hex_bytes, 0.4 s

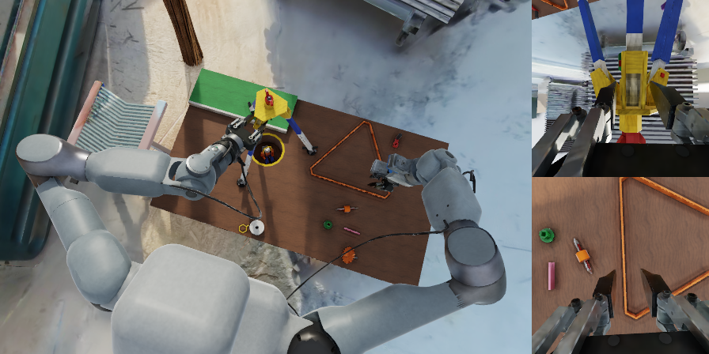R 355 1255 293, -32 94 10, 30 0 95, 28. L -14 1026 420, 51 49 70, -81 1 59, 36. Camera 1541, 0 97 24, 100 0 0

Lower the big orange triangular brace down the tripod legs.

800800800800800800B6E81481A75C7F78077DC91C
